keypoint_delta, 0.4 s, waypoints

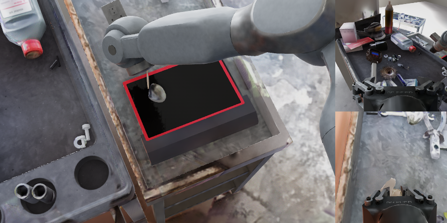R -87 1033 522, -4 90 44, 91 -15 39, 26. L -462 691 130, 19 59 78, 98 -5 -20, 102. Camera 865, 0 95 32, 100 0 0

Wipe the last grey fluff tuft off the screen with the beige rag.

R497489497505499502493501497
